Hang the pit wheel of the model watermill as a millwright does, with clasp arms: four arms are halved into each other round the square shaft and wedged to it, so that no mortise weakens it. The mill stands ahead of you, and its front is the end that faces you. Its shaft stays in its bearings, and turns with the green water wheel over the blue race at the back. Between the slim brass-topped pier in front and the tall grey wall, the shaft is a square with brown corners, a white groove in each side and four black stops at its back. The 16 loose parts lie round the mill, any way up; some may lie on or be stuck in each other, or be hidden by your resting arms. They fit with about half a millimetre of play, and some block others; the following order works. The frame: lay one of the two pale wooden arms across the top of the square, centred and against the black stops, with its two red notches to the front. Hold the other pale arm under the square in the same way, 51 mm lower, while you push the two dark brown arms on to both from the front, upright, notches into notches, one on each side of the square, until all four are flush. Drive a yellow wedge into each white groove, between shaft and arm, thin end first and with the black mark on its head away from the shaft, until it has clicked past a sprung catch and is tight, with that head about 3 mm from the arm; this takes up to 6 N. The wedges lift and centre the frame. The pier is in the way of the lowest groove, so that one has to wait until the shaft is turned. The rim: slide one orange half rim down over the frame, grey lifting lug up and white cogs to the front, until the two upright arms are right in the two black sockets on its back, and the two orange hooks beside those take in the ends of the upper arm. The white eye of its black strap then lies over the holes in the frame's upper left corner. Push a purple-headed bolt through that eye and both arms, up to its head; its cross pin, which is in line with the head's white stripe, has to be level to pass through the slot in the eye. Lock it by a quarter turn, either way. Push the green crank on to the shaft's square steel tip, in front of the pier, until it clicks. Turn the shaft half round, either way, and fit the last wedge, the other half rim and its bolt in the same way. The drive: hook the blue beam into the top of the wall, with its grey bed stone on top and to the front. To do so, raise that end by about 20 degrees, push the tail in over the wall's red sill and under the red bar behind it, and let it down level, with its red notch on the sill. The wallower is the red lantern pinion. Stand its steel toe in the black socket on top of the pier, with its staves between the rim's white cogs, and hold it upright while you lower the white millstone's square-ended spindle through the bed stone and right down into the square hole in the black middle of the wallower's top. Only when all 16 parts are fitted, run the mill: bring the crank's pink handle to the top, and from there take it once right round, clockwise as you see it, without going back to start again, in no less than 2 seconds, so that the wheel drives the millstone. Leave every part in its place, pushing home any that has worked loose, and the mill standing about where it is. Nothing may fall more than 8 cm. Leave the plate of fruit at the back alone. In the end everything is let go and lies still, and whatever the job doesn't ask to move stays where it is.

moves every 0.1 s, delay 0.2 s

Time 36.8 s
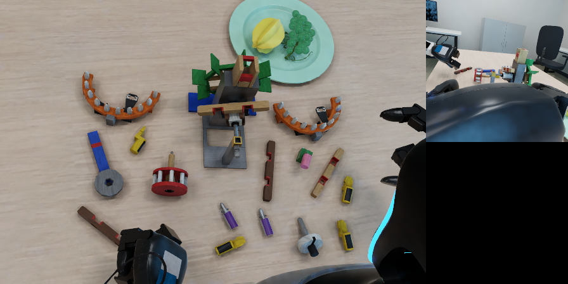C563 R599636317401500510510485598095e615633247 L503671278459586531559499580020e490621221

L504500496
L504499497
L503499499
L503499500
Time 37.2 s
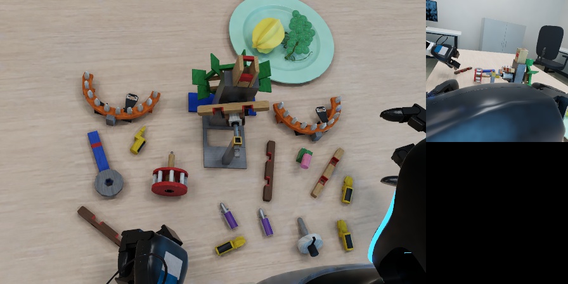C563 R599636317401500510510485598095e615633247 L504672277459586530559500581020e490621222

hold
hold
hold
hold
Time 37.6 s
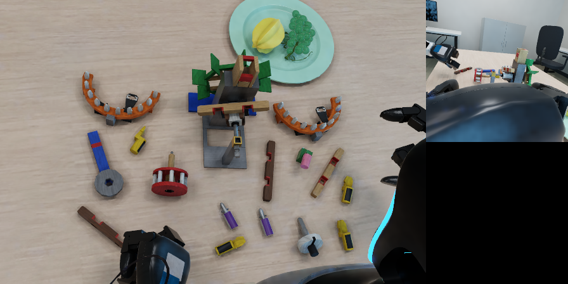C563 R599636317401500510510485598095e615633247 L504671277460586531560499580020e490622222

L497506503
L495511505
L493514505
L492513504
L493511504e496505512
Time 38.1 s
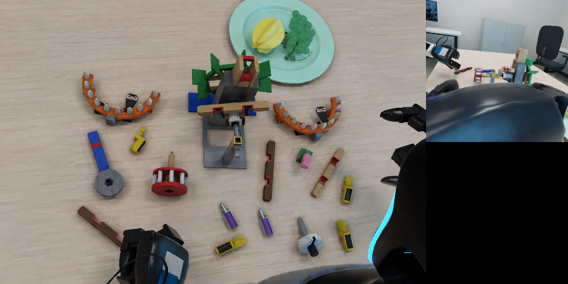C563 R599636317401500510510485598095e615633247 L504674278460586531560498580020e490623223

L494509504e496505513
L494509502499499501500
L494509500
L494508502
